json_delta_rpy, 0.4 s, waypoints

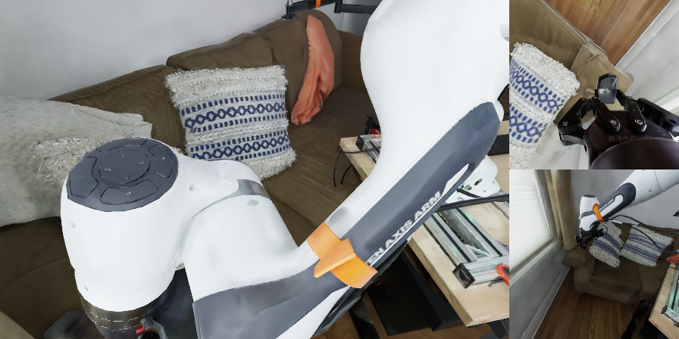R 706 283 383, 25 -5 -97, 30 95 3, 48. Camera 557 460 844, -13 -74 -66, -98 17 0

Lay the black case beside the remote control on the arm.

{"arm": {"position": {"x": 80.2, "y": 32.5, "z": -63.2}, "rotation": {"roll": -2.0, "pitch": -0.4, "yaw": 2.7}, "grip": 0.10}}
